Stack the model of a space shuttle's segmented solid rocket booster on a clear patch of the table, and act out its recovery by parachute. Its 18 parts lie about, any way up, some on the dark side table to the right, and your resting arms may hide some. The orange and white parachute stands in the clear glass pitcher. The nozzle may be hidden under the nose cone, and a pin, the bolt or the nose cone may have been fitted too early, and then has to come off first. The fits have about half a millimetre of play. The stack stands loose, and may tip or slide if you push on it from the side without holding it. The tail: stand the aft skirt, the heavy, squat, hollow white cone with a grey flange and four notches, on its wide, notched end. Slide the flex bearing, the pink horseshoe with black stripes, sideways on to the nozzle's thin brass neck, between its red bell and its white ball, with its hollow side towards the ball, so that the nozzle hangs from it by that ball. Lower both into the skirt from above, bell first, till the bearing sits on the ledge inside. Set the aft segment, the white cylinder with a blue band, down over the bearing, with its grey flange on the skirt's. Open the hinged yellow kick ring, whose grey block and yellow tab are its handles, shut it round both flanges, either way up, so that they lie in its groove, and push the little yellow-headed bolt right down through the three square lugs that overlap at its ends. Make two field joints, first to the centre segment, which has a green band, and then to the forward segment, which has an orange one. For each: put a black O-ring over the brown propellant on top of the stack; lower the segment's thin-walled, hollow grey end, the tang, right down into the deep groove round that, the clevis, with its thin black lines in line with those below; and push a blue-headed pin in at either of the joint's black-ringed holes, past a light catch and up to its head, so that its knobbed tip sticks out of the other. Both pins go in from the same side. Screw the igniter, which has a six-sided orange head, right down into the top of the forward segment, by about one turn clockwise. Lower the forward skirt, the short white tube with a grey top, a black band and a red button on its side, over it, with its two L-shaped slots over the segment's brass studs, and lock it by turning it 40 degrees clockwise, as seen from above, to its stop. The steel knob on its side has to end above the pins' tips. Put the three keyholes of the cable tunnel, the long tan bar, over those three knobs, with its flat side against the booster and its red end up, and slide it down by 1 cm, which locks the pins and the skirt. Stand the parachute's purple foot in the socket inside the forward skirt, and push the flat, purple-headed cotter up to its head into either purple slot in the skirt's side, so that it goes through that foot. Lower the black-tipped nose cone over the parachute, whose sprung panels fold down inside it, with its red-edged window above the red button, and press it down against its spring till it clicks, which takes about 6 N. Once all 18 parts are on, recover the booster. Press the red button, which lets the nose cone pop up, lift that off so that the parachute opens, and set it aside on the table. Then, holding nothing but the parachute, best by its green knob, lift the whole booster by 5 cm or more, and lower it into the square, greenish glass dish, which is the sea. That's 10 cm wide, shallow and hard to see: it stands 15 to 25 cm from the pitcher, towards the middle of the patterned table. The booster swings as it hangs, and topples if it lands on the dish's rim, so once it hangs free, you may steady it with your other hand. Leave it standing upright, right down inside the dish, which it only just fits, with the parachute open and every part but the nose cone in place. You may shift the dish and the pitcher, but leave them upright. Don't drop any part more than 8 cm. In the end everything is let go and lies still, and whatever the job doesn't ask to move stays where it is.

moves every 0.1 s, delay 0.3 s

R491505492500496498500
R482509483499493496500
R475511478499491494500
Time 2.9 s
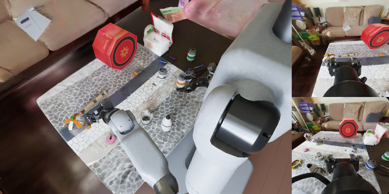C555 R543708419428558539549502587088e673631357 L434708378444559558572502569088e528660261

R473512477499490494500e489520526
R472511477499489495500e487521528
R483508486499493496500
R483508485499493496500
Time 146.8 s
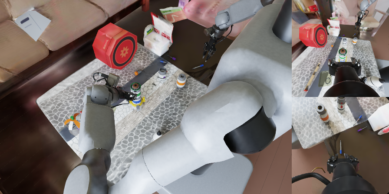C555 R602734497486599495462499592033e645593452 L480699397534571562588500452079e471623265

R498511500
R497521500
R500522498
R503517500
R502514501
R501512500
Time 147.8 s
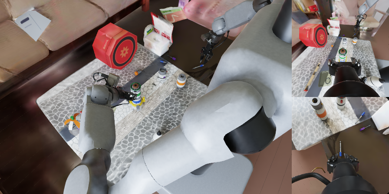C555 R600744496486599495462499592033e640600453 L480699397534571562588500452079e471623265

R501508499
R502508500
R502506499
R502502499500499500467
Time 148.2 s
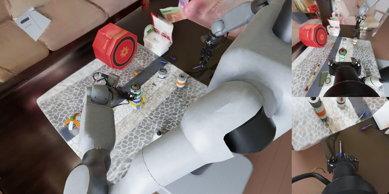C555 R599747496486599495462499592033e638601453 L480699397534571562588500452079e471623265

R503500500500499500467
R503501500500500499478
R503501500500500499489
R503500500500500499489
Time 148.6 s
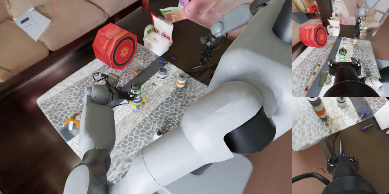C555 R599748496485599495461499592012e638602453 L480699397534571562588500452079e471623265

R503500500500500499489
R503500500
R503501500
R503501500
R502500500
R502500500
R502501500
R502501500
R502501500
R502500500
R502500500
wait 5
R501486500 L503500498500490500500
R501472500 L507500496500480500500
R479470493501495503490 L512499494500488499500
R458476483501490504490 L510497497
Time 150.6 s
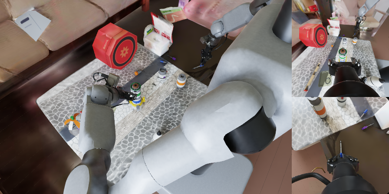C555 R601747496488599494461500592012e639601453 L478700398529571564591501458079e472623264

R441480473501486505490 L498497500
R438480472501485506490 L498499500
R436481470501484506490 L498499500e495493500
R437481471501484505490 L498499500e495492500
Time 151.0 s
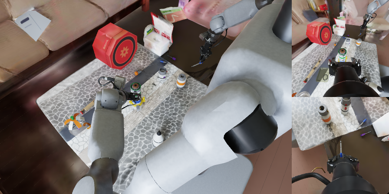C555 R587736490485599495448497586012e641595453 L482700397523571567595500468079e475624260

R436481469501484505490 L499500498
R437482471501484505490
R437484470501484505490
R437485471502484505490
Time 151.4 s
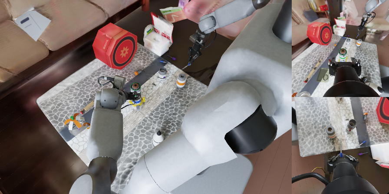C555 R567730480482598493433493574012e638595455 L482699397523571567595500468079e474623260

R438486470502484505490
R438487470501484505490 Le495493501
R438490471501484505490e462506508 Le494492502
R438491471501484505490e458505507
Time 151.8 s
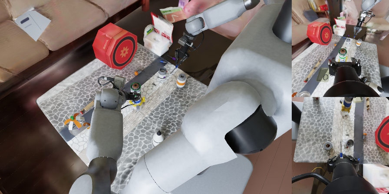C555 R544725468479597491418487556012e629598457 L482699397523571567595500468079e473622260

R440494473502484504490
R441495473502484504490
R440496472501484504490
R441496473501484504490
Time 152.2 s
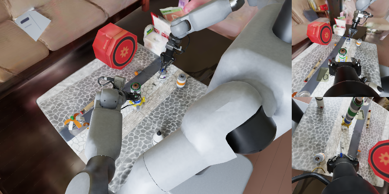C555 R517722454475596488408480533012e610602459 L482699396523571567595500468079e472621260

R448497478502486504490
R455497481502489503490 Le495493502
R469498487501492502490 Le495492502
R477497490500494502490
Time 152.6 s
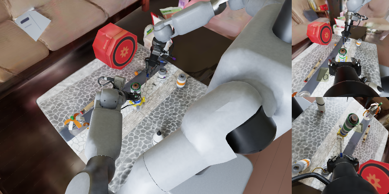C555 R495721444474595484404475512012e594606458 L482699397523571567595500468079e472620260

R489499498
R495499499
R498499500
R498498499
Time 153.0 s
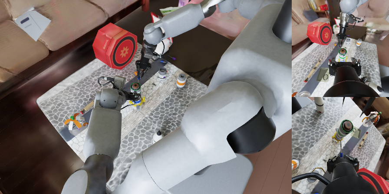C555 R488721440473595483404474505012e587607457 L482699396523571567595500468079e471619261

R498498499
R498498499
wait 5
L502510509
L506520517
L509524520499500499500
L508523516
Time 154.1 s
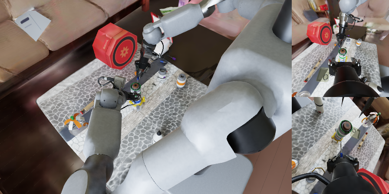C555 R487721440473595483404473505012e586607457 L481700398522571567595500468079e471620263

L504516509
L504513507
L504512508
L505512509e498503512
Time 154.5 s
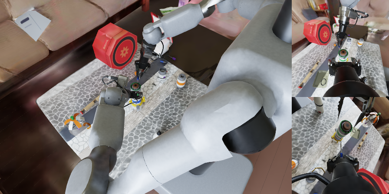C555 R487721440473595483404473505012e586607457 L484708405523571567595499468079e471625269

L504511506e497501511
L502508505
L502506505
L502505506
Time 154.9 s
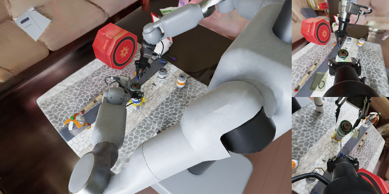C555 R487721440473595483404473505012e586607457 L486712408523571566595499468079e471627273

L502506506
L501505504
L501503501
L500502500
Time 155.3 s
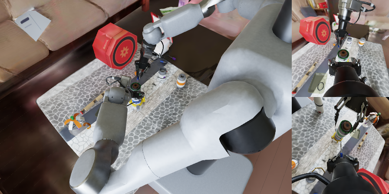C555 R487721440473595483404473505012e586607457 L486714410523571566595499468079e471628275

L501502501500501499460
L502503501500501499460
L501502501500500500460
L501501500500500500460
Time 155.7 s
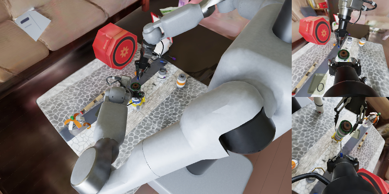C555 R487721440473595483404473505012e586607457 L486714410523571566595499468070e471628276

L501501500500500500460
L501501500500500500460
hold
hold
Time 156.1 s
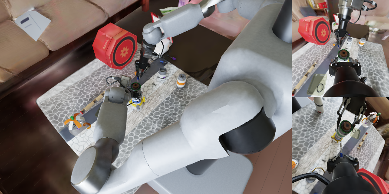C555 R487721440473595483404473505012e586607457 L486715410524571566595499468056e471628276

R500500497
R500500494
R500501495
R500501495
R501502494499501500490
R501502494
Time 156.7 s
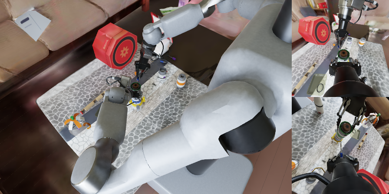C555 R487720438473595482404473505012e586607457 L486715411523571566595499468056e471628276

R501502495
R501501496 Le497496502
R501501494 Le496495503
R501501494
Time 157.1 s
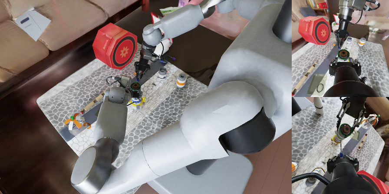C555 R487721437473594482404473506012e586607457 L486715411523571567595499468056e471628277

R501501491
R501501488
R501501487
R501501485
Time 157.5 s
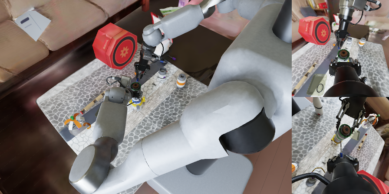C555 R487720436472595483404473507012e586607457 L486715411523571567595499468056e470627277

R500501482
R500501481
R500501478
R500501475
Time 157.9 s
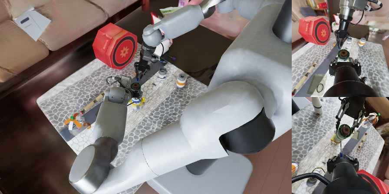C555 R487720436472595485404473508012e586607457 L486715411523571567595499468056e470627277

R500500500500500500490 L500500500
hold
hold
R500500498
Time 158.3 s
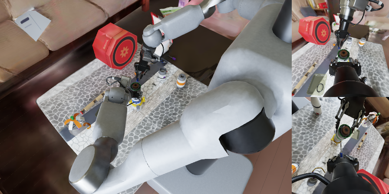C555 R486720436472595485404473508012e586607457 L486715410523571567595499468056e470627277

R500500498
R500501499
R501501500
R501501501
R502502500
R503503500498499500490
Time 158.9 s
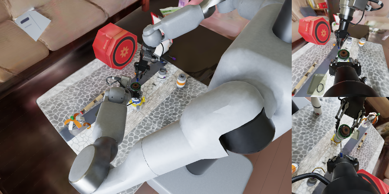C555 R486720436472595485404473508012e586607457 L486715410523571567595499468056e470627277

R503504500
R504504500
R503503499499500500490
R503503499
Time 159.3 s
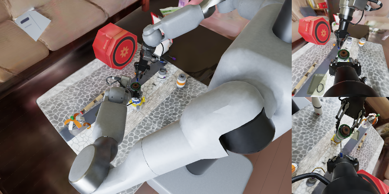C555 R486720436472595483404473507012e586607457 L486715411524571566595499468056e470627277

R503503499
R502502499
R501501499
R501501498
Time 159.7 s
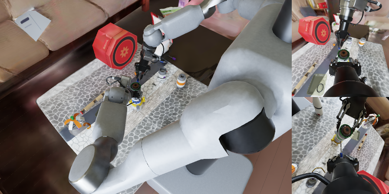C555 R487721436472594482404473507012e587607457 L486715411524571566595499468056e470627277

R500501496
R500500495
R500500494
R500500494
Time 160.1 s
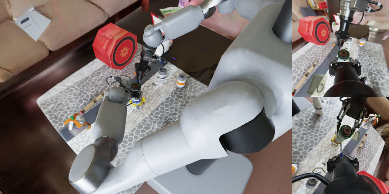C555 R487721435472594482404473507012e587608457 L486715411524571566595499468056e470627277

R499500493
R499500494
R499500495
R500500497
